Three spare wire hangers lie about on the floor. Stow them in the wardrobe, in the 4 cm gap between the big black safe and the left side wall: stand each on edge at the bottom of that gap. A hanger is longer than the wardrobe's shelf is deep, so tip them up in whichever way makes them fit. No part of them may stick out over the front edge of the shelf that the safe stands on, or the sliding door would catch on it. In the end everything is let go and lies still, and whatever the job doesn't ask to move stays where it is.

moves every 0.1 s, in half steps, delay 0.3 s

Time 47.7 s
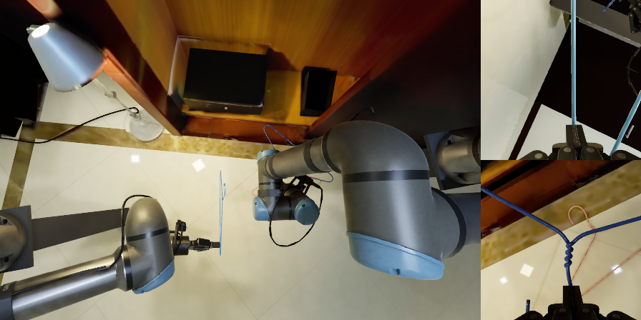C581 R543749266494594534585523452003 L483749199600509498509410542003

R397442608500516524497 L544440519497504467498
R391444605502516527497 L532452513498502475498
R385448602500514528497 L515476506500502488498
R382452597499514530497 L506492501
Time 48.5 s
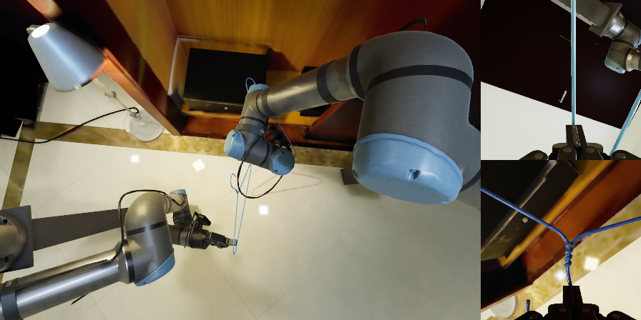C581 R509729303476589538564544437003 L499729204595469496474415546003

R388450598499510532497
R392450597499510532497
R408456587500508528497
R421460579500508526497
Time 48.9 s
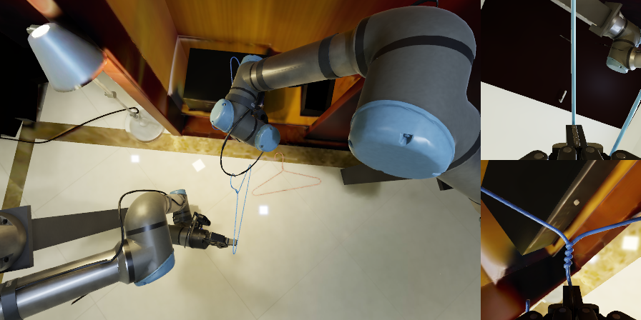C581 R487720320460583540549556433003 L499729204595469496474415546003

R444470560499506518497
R457476546500504514497
R478490523499502506497
R493498509
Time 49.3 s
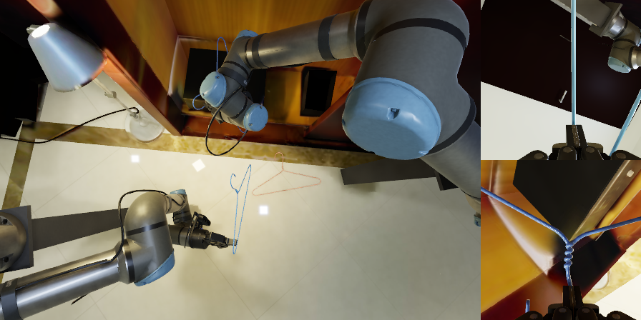C581 R469711337448574543534564431003 L499729204595469496474415546003

hold
hold
hold
hold
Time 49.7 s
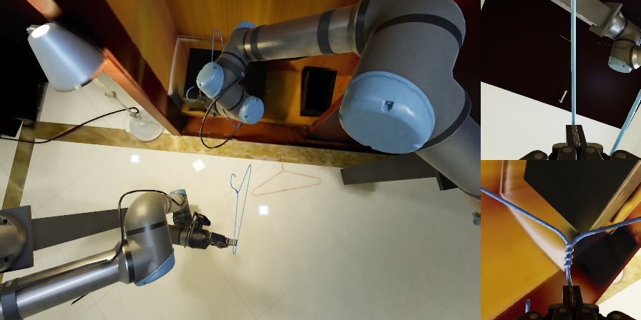C581 R463708343444571544528566430003 L499729204595469496474415546003

R488496500501496506497
R476490498504494511497
R456480499511488520497
R441470499514484526497
R423464501519478535497
R415464503520476539497
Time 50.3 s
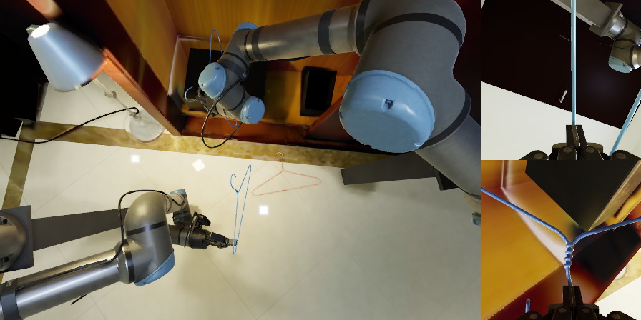C581 R461707343440567543527568432003 L499729204595469496474415546002

R409470513523474546497
R410484517523472546497
R417494530523472546497
R419498540524472544497
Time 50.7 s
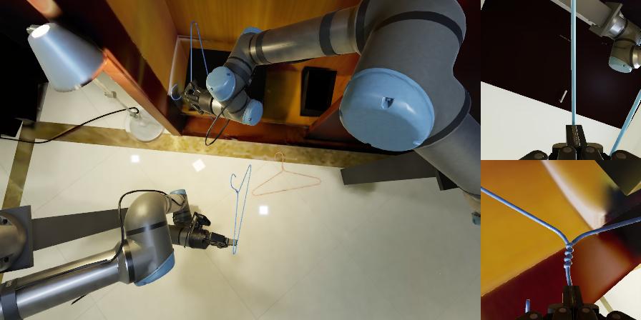C581 R446701343421546540518581444003 L499729204595469496474415546002

R440504560519480535497
R457506570514484526497
R482526564506492513497
R496542550503496505497
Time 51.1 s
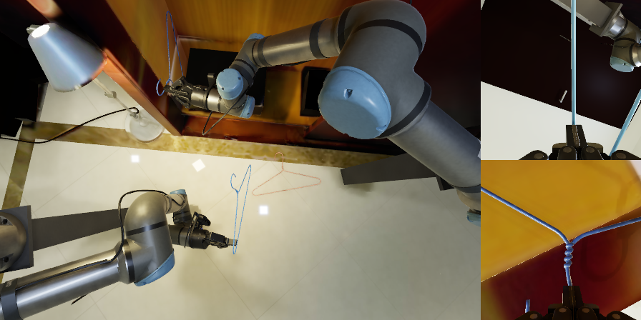C581 R431700349406516530502591458003 L499729204595469496474415546002

R505558535
R503560531
R502564527
R502564527
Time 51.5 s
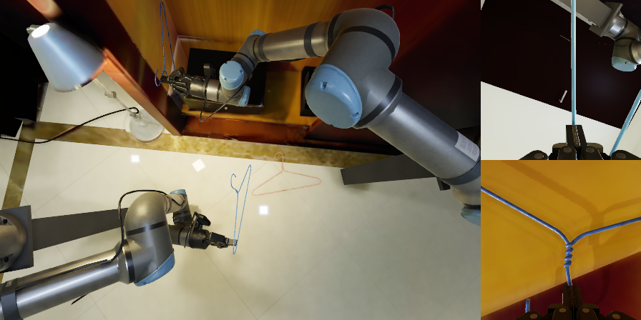C581 R428705360403506525496592462003 L499729204595469496474415546002

R500564526
R500564526
R498564526
R496566526
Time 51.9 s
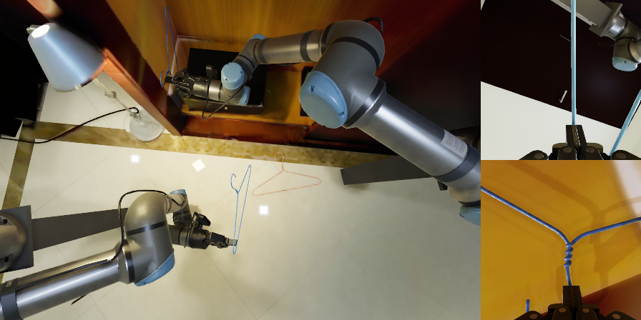C581 R428716365403506525496593462003 L499729204595469496474415546002

R496558524
R497548520
R500534514
R499526510
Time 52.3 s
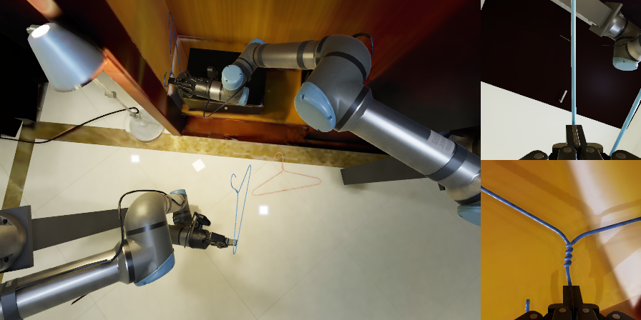C581 R428726369403506525496593462003 L499729204595469496474415546002

R499520510
R499520510500502500497
R499520510
R499520508
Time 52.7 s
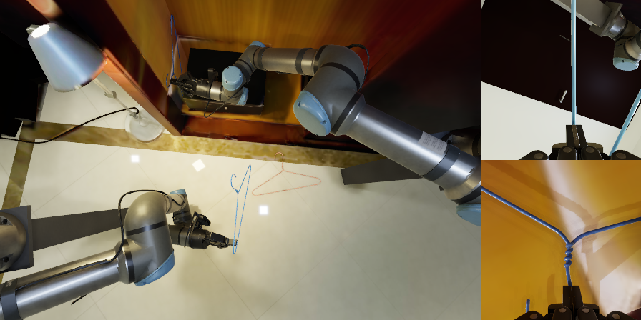C581 R428734372403507525496593462003 L499729204595469496474415546002

R499512504
R500506502
hold
hold
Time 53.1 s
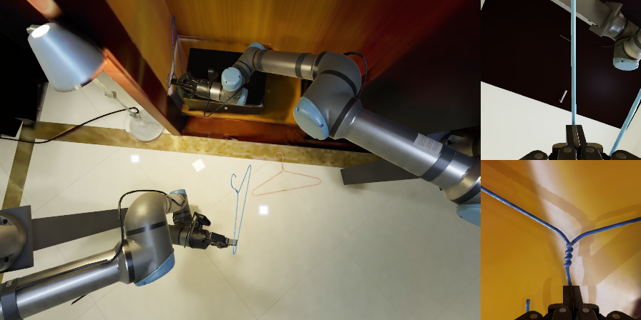C581 R427738374404506526496593462003 L499729204595469496474415546002

hold
hold
R500500500500500500514
R500500500500500500514
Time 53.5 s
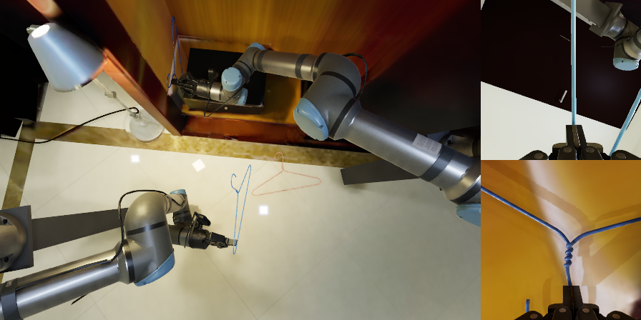C581 R427738374404506526496593462003 L499729204595469496474415546002

R500500500500500500514
hold
hold
hold
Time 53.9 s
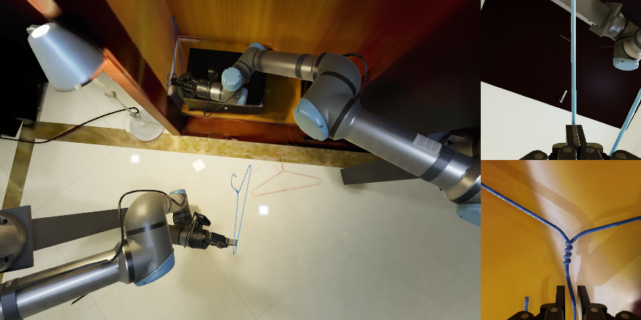C581 R427738374404507526496593462016 L499729204595469496474415546002

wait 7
R514498498
R529498496
R539490494
R537484494
R545474481500500500509
